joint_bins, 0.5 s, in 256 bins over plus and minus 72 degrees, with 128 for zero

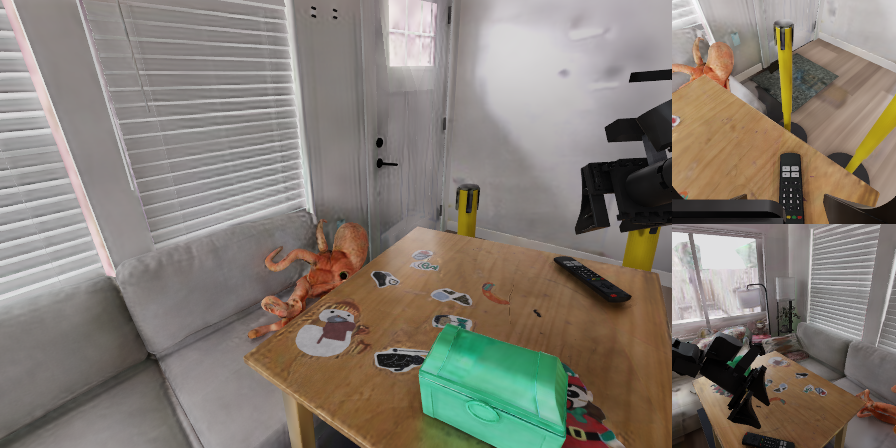R joints -12 96 64 -5 25 19, 429 -150 116, 63 -56 -54, -68 -73 -3, 74. Camera 355 521 358, 71 -61 -36, -67 -74 -8

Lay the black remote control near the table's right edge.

129 127 129 126 128 128 255
